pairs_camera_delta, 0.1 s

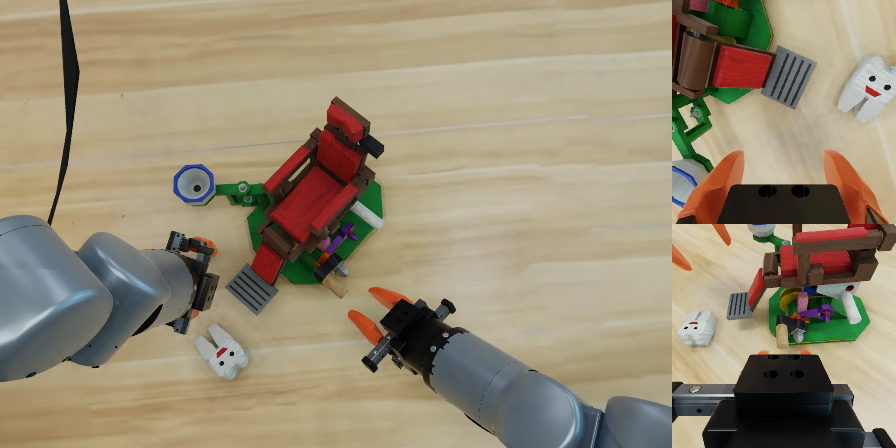R 34 91 661, -57 -29 76, 69 -68 26, 28. L -149 59 648, 5 4 100, -30 95 -2, 57. Camera 756, 0 -30 -95

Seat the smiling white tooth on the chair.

R: position x=-2 y=-2 z=+5 rotation rx=+0.6 ry=+0.4 rz=-1.7 grip=+1 | L: position x=+4 y=+10 z=-1 rotation rx=+1.2 ry=-1.9 rz=+2.6 grip=+1
